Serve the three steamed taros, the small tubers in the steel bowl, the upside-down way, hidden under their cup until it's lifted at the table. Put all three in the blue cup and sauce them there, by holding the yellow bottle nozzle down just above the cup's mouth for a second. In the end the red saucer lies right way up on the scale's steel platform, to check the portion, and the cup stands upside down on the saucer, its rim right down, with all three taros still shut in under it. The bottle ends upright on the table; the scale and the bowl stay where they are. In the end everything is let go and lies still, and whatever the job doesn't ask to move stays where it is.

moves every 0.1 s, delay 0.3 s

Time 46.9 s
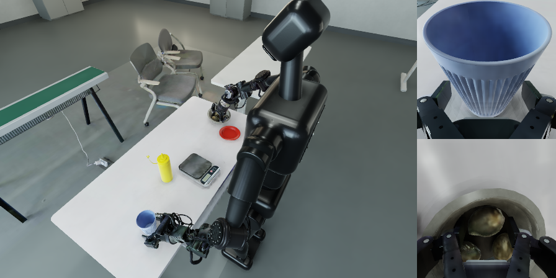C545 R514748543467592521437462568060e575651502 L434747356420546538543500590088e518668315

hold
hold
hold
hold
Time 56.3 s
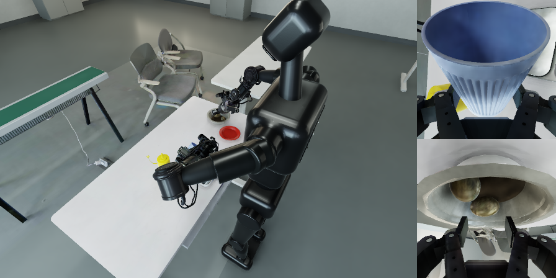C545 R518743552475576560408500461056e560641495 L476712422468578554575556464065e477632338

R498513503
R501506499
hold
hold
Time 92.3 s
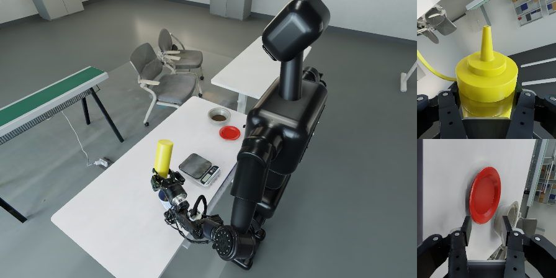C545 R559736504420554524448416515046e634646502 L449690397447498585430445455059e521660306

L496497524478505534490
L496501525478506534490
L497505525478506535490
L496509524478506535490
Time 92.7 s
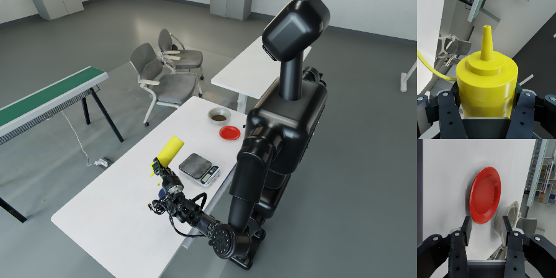C545 R559736504420554524448416515046e634646502 L448690406452505588466407487059e518661308

L496511523479506534490
L497513522479507535490
L498517521479507535490
L497520519479508534490
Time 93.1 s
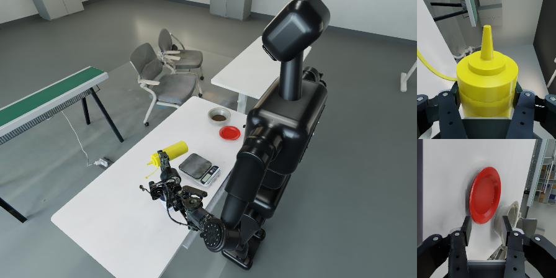C545 R559736504420554524448416515046e634646502 L447694415456512589517404522059e512663313

L497523518478508534490e481499516
L497524515479508534490
L498525514479508534490
L497524510481507529490
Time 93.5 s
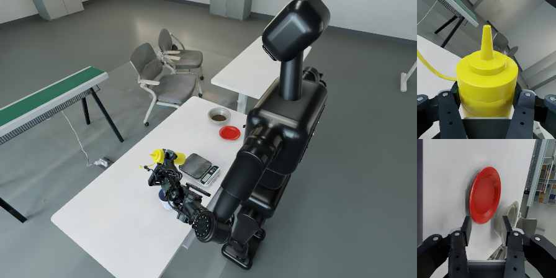C545 R559736504420554524448416515046e634646502 L446702423458519589564437544059e505664320

L499522509484507524490
L499518505488505518490
L500514504491504513490
L500513502495502507490
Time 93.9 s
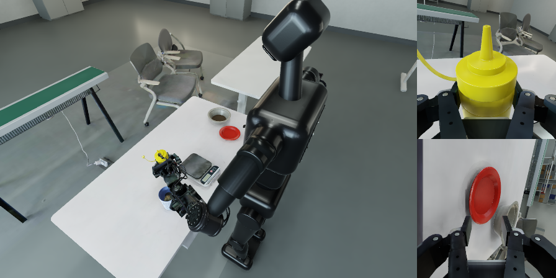C545 R559736504420554524448416515046e634646502 L445712428458526587587485547059e500664325

L500513501
L501514500
L502514500
L502509500
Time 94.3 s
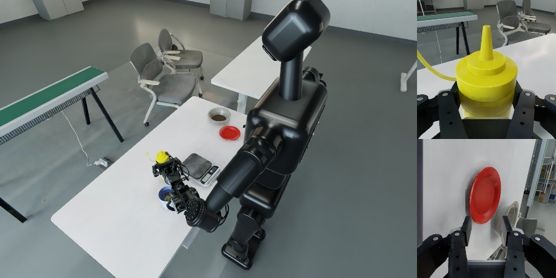C545 R559736504420554524448416515046e634646502 L444718428457528586589499545059e499666329

L502504500
L502502500
L501502500
hold
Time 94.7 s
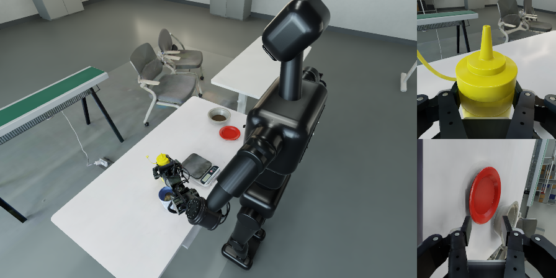C545 R559736504420554524448416515046e634646502 L445720428457528586589499545059e500667331

hold
hold
R500500500500500500476 L501501500500501500530
R500500500500500500476 L501501500500501500530
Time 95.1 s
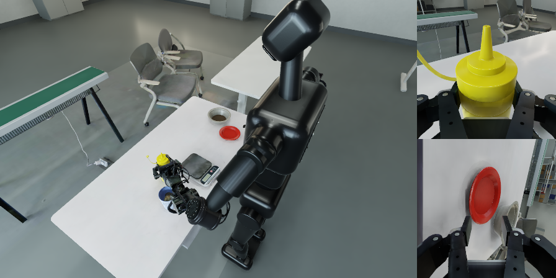C545 R559736504420554524448416515046e634646502 L445721429457528586589499545059e500667331

R500500500500500500485 L500500500500500500525
L499499500500500500507
hold
hold
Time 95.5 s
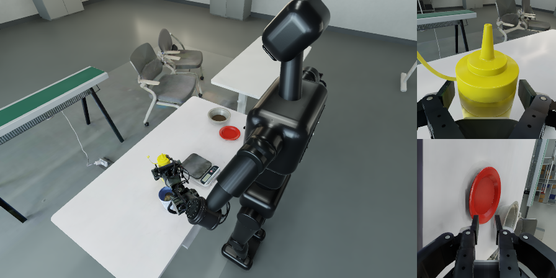C545 R559736504420554524448416515023e634646502 L445721428458528586590499544087e500667330

hold
L505497489
L511495477
L513497468
Re510502493 L512497467
R497508501e509510488 L512498464499493497500
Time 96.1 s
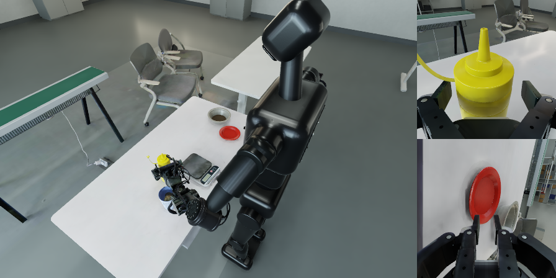C545 R559736504420554524448416515023e634647501 L448719425458527587590499544087e501665327

R498518501 L512499460499487495500
R495520501 L516501452498484492500
R493518502 L517501445497481490500
R493514502e502515487 L516506441496482490500
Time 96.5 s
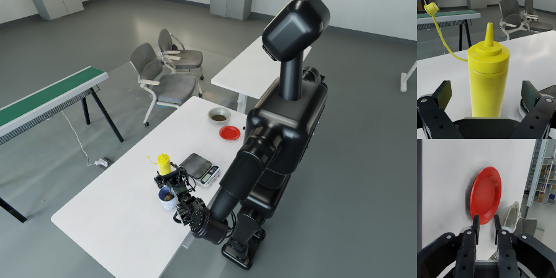C545 R558740504420554525448416516023e635649499 L452718412451529582585496552087e506660315

R495510502e505513486 L516511440495484490500
R500508502 L512523446493493494500
R501507501 L510533456492502498500
R500506501 L507539468492507501500
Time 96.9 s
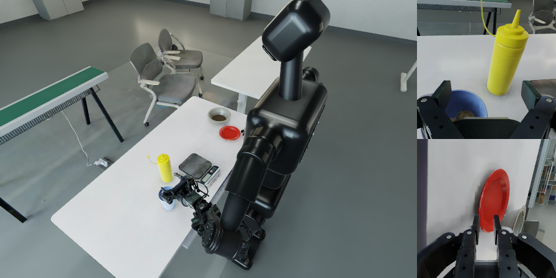C545 R555745505419554524449416515023e634655496 L458719390437540566568488572087e514654305

R499505501e505507490 L506538480493511503500
R498505501e506507488 L505531490495510504500
R501507502 L502524494497508504500e508519509
R502505501 L502513499499505502500e508512505
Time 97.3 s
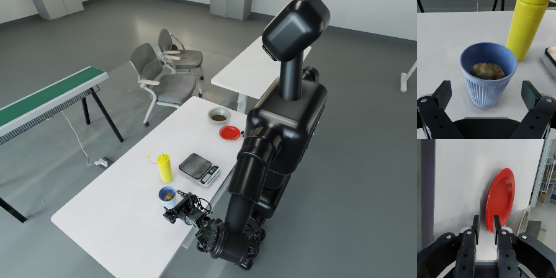C545 R555747504419554524448416515023e635658493 L462733376443546568575495566087e516652303

R501501501 L500506498
L502501500
hold
hold
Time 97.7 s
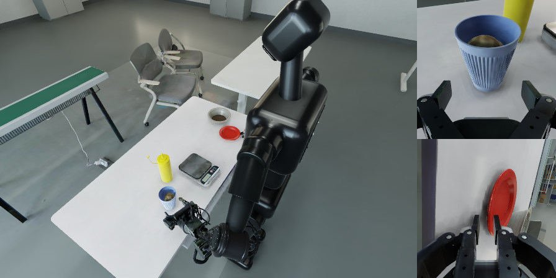C545 R555749504419554524448416516023e635659491 L462739375446546571579500561087e518657305

hold
hold
hold
hold
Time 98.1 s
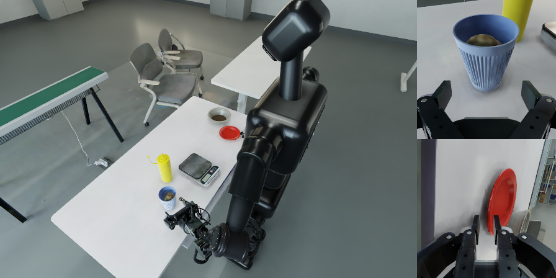C545 R555749505420554525448416515023e636659491 L463739375446546571580500561087e518657305

hold
R500501500 L495506505
R499501501 L491512510
R499501501 L490514515
R499502501 L491514516
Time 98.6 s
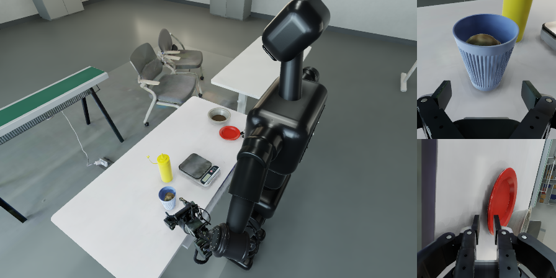C545 R555749505420554524448416515022e636659491 L462740375446546570579500561087e518658306

R499502501e504504492 L489512517
R499502501e505504491 L488510519
R501503501 L488507519
R500503501 L489506519
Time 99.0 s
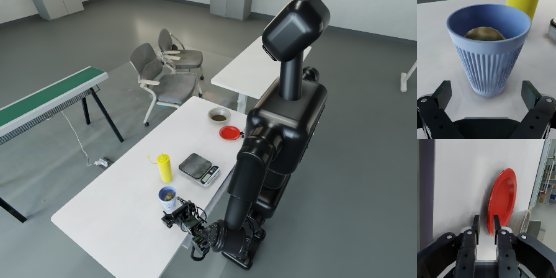C545 R554749505419554524448416515022e636660490 L458745380446546570579501561087e516664312

R501503500 L493503512
R501502500 L498501506
R502502500
R502502500
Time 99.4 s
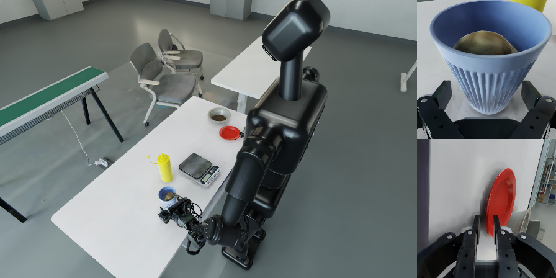C545 R554749505419553525449415515021e636661488 L453748387446546570579500561087e514667317

R502502500
R502502500
R502502500
R502502500
R502502500
R499501501 L500500500500500499460
R497499502499500498500 L500500500500500499460
R495499503 L500499500500500500460
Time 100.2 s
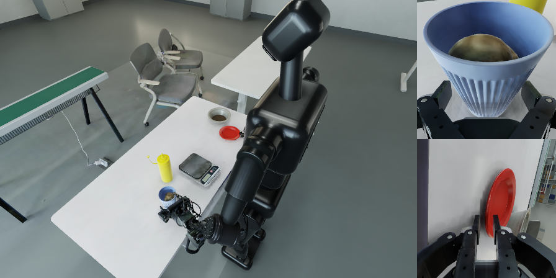C545 R554749505419553525449415515021e636661489 L453748387446546571579500561087e514668317

R494499504 L500499500500500500460
R493499505 L500499500500500500460
R493499505e500504496 L499500499499500500460
R495499503e501504495
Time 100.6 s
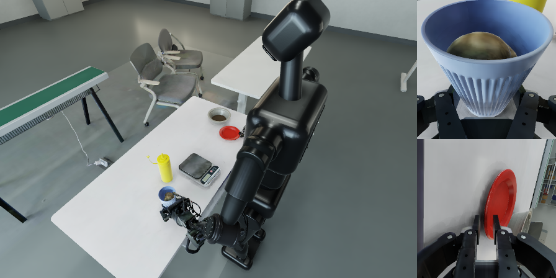C545 R552749506420555524447417516021e636661489 L454748387446546571579499561065e514668317

hold
hold
hold
hold
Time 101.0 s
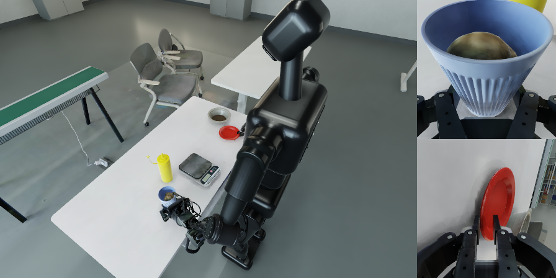C545 R551749507420555524447417516021e636662489 L453748387446547570579500561065e514667317

R500499501500500501479
R500499501500500501479
R500500500500500500489
R500500500500500500494
R500500500500500500494
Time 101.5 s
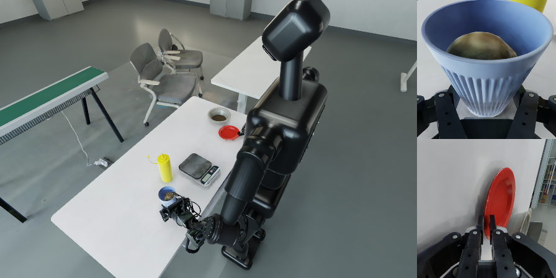C545 R550749507420555524448416516007e636661488 L453748387446547570579500561065e514667317

R500500500500500500494
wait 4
R501487496 L501486501
R502474493 L501472501500501499490
R499464493504495501494 L505459502500506495490
R496462493508490502494 L507454503499510493490
R491452492513483505494 L514444509499513492490
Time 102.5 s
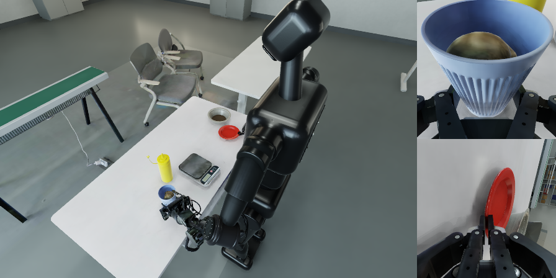C545 R551744505420555524448416516007e638658490 L454743388448547571580499560065e512662313

R487444490517478507494 L519438512500515491490
R484437491520477508494 L524436516501516491490
R483434490522478509494 L525438518501516492490
R481431490523480511494 L529438521501516493490
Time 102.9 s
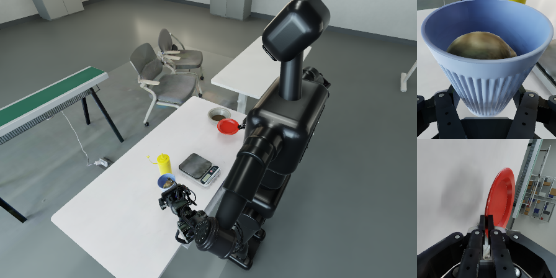C545 R547725501412546514453413489007e641646496 L461721392467553578588487545065e507646305

R481432490523481512494 L529439521501515494490
R480432489523482512494 L531440522502514494490
R480432489523484512494 L532441522503514494490
R480431488523485514494 L533440523503514495490
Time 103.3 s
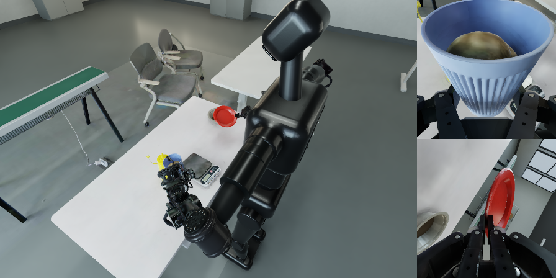C545 R539698497405530498475417450007e640631502 L473697401492554584593475525065e502628302

R480432488522486515494 L533441523502513495490
R480432487522487515494 L534441523503513495490
R480432486523488515494 L534440523504513496490
R480431485523489516494 L534439524504513496490
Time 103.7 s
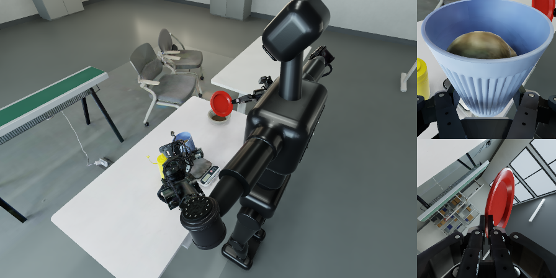C545 R531670492402513484504436423007e638618505 L487673410514552584593464507065e500619303

R480431485523490517494 L536438525504513496490
R481432483522490518494 L536438525505513496490
R481431482522491519494 L537437525505513496490
R481432482522492520494 L535438524505512496490e471489537
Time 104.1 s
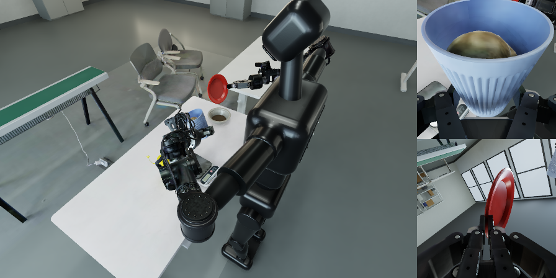C545 R523642486404498471528467410007e635610506 L501650418532548582590457490065e494620308

R482431481522493521494 L536439523505513497490e475476539
R483430479522493524494 L530446520503510498490
R485429476522492525494e465544518 L528452518503509498490
R488431471522492528494 L522464513503507499490
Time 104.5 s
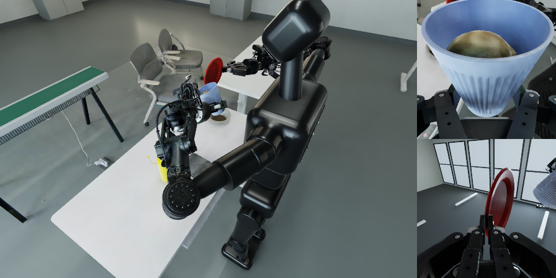C545 R515616478411485457543506410007e631615508 L515627428549541577583451473065e484619320

R492433465523491530494 L518472510502506499490
R500453462521491528494 L510485506501503499490e500483508
R508468462518491526494 L504494503e503486499
R513490466514492519494 L499497500
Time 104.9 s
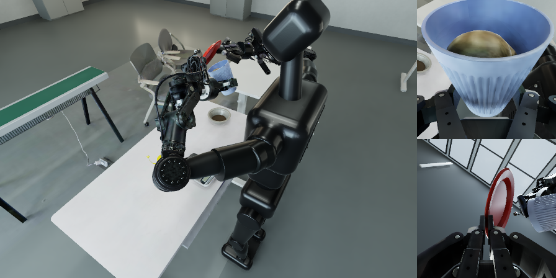C545 R510591467425472440541552425007e618628513 L524612433558538572579450464065e479612330

R515502471510493515494e492502500 L500497499
R514511480506496509494e502501500
R511513488503498504494
R509514494 Le504490497
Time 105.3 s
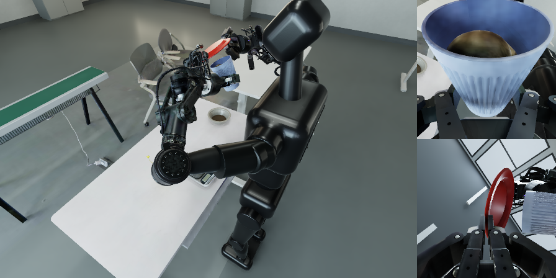C545 R515584454442465426527577442007e607632515 L525610434558537572578450463065e480608331

R508515497 Le505489496
R508516497
R508516497
R504510498
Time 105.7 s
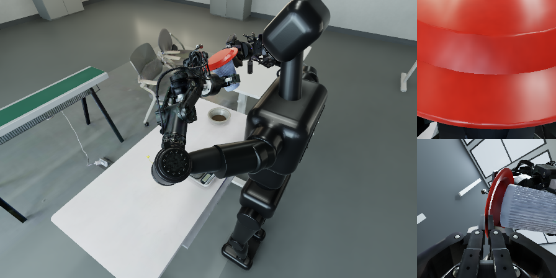C545 R519589450445465424525580445007e609634514 L525610434558537572578450463065e480607331

R501504499
hold
hold
hold
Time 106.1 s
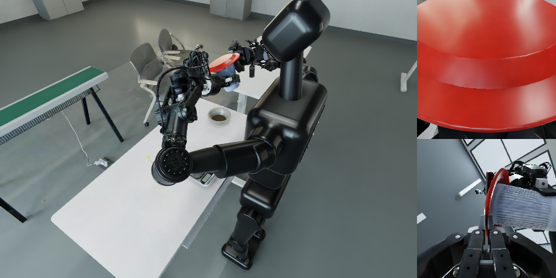C545 R521593450445464424525579444006e612635514 L525610434559537572578449463065e481606330

hold
hold
hold
R501505499499499494495 L502501500498500495490
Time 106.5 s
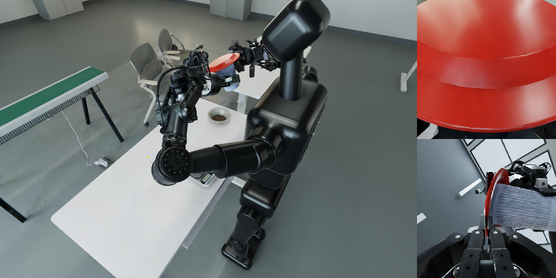C545 R521593450445464424525579444006e613634514 L525610434558537572578450463065e481606330

R500509498498498489495 L505503498497499491490
R499513498498498486495 L506505497496499488490
R499514498497498485495 L506506496495499485490
R499515497496498483495 L506506496494498483490
R498516497496498482495 L506506495494498482490e505500490
R498517497496498480495 L505506495493498480490e504501491
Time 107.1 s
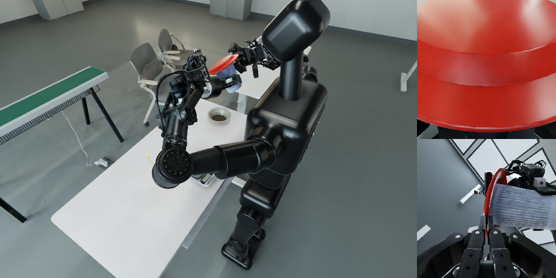C545 R520596449441471425540570442006e615631514 L528612433564531570569435466065e482607328

R499517496495498479495 L505505495493499479490
R499518496494498478495 L505505495493499477490
R499520495493497477495 L504505494492499476490
R499521495493498475495 L503505494492499474490
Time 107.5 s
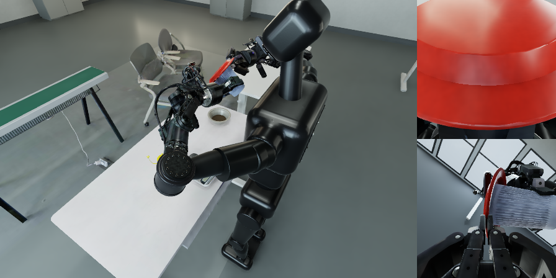C545 R519603448436483425560551438006e618627514 L531614431569519569548416474065e483608325

R499521495493498475495e499488501 L502505495492499474490
R500521494493498475495e497490501 L500506495491500473490
R500520494492499474495 L498506495490500472490
R500520494492500473495 L496506496490500471490
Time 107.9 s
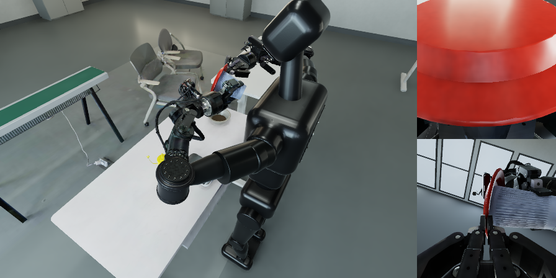C545 R518612447435499424574519436006e618624514 L533615428572500569515402484065e483612323

R499521493491499474495 L496506495491501471490
R499520493491499474495 L494506496490502471490
R499520493490500474495 L492507496490502471490
R499519493490501475495 L490507496490502472490
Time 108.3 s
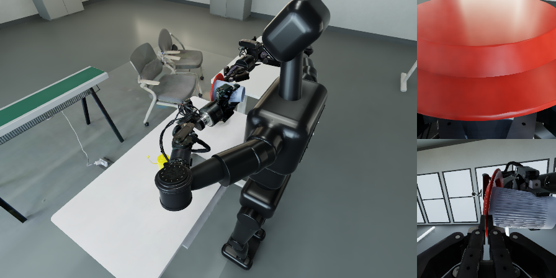C545 R518622445438516423574481436006e615621515 L531617426569481570476403497065e483617322

R499519493490501474495 L489508497490502472490
R498518494490500475495 L488509498490502473490
R498517494490500476495 L488509498490502474490
R498516493491501478495 L488510498491503475490
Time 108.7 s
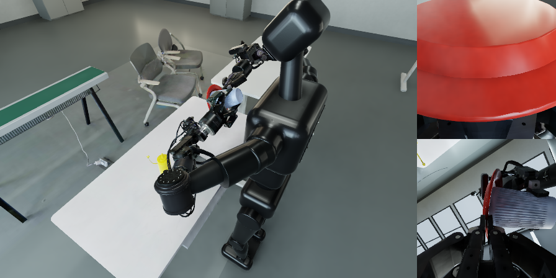C545 R518631443445528421558445440006e609622516 L527619425559464572440421510065e483621322

R498515493491501478495 L487511498491503476490e504518495
R498515494491502479495 L488511499491503478490e509525488
R497513494491502481495 L487511498491503478490
R497512495491501483495 L488511498492503479490
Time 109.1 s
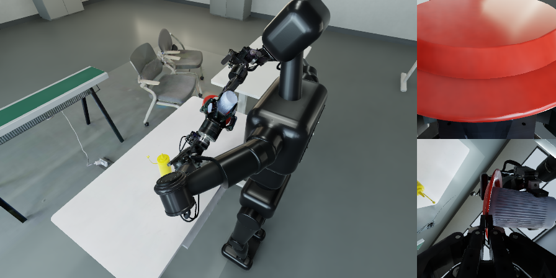C545 R517639441455535418532421449006e603622516 L521622425547455576417449521065e483625322

R497510495491501484495e487492499 L489511498493502482490
R497509496492502485495e488491499 L490510499493502484490
R497508496493502486495 L490509499494502485490
R497506496494501488495 L492508499495502488490e504506495
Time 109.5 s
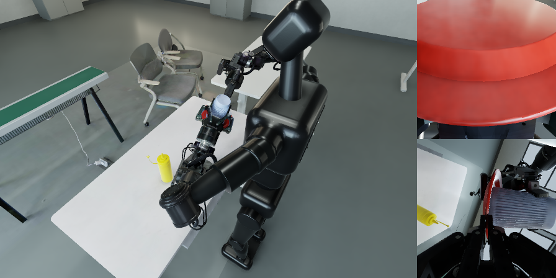C545 R517646439463535414508409459006e598621516 L515627425536453581407478528065e486631319

R497506497494501490495 L493508499495502489490
R497502498496501495495 L497505498497501493490
R498499500 L501502498
R498497500 L502500498
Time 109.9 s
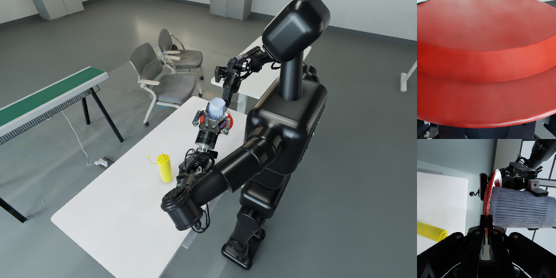C545 R516649437467534412490406468006e594619516 L511630425528453584405498531065e487632317

R498497500 L502500499
R498497500
R498497500 L502500499
R498497500
R499498500
hold
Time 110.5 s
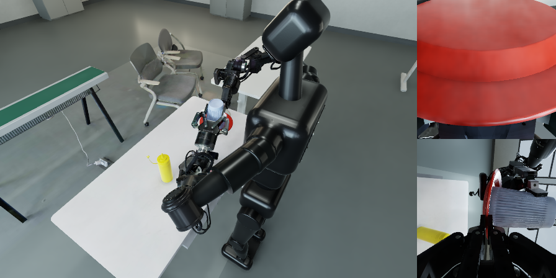C545 R516650437468534412488406468006e593619515 L511630425528454584405500531065e487632317

hold
R499498500 L501501499501500500524
R498498500 L501501499501500500524
R498499500 L495498487500495500521
R501503500 L489492475501491500505e522490471
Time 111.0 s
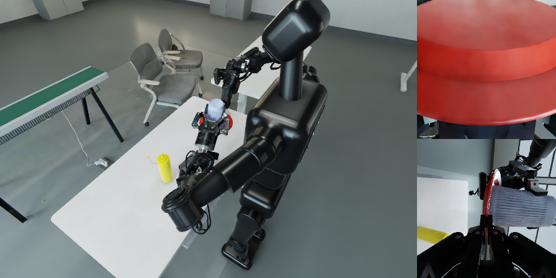C545 R516649437468533411488406469006e593619515 L511630424528453584405500532067e488632316

R501503500 L482493469500486500500e535493461
R501504500 L477498467499483499500
R502514500 L473502466498480498500
R502523500 L472503466498478498500
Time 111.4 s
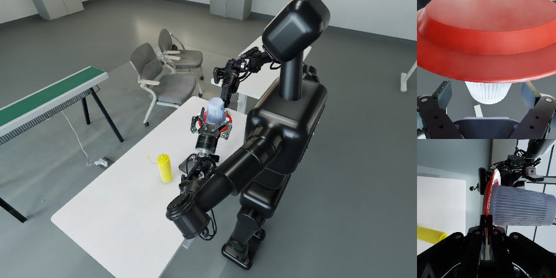C545 R515648437467532411489405470006e593620515 L508628417519452586402499521087e495631309

R500529501501504500495 L474503469499479498500e550497474
R497532502500509501495 L477503472499481498500e546498480
R497539502500512500495 L487503484499490498500
R496545504499513499495 L496501495500497498500
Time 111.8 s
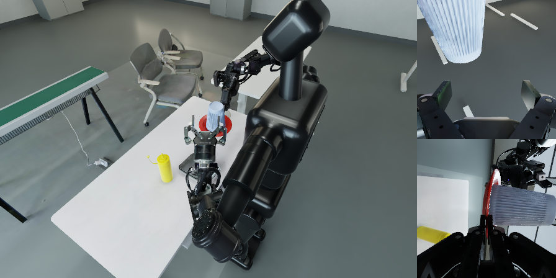C545 R515656437464534413489406468006e594623515 L498627405496453588400498495087e510629297

R495548504499513499495 L499498499e513510498
R494548504499512499495 L500498499e517513497
R494547503499511499495 L499498497
R492547504499511499495 L499498498
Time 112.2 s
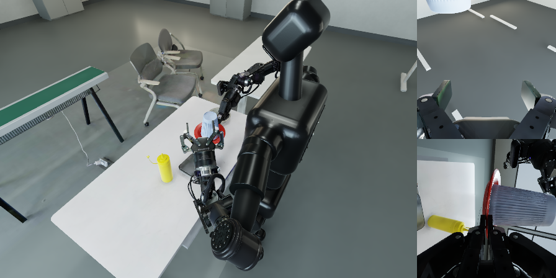C545 R511673440448534422484406470006e598632515 L495628401488455588401501487087e519629293

R493547504499510498495 Le515512499
R493547504499510498495 Le520517499
R492548504499510499495 L498499498
R493548503499509498495
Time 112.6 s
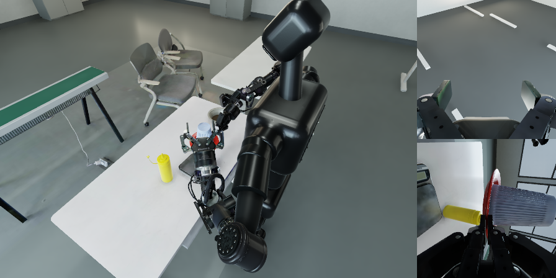C545 R507691442436533431480406474006e599643512 L495628401488454588401501487087e523632293

R494547503499509498495
R494547503500509499495 Le516514501
R495548502500510498495 Le516514501
R495548501499510498495 L498499499
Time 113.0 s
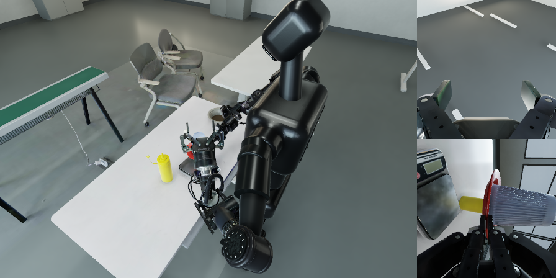C545 R503709445426533441475406478006e598655506 L495628401487453588401501486087e527635293

R497543499499508498495
R498538499500507498495
R499527498500504499495
R500519497500502499495 Le508507501
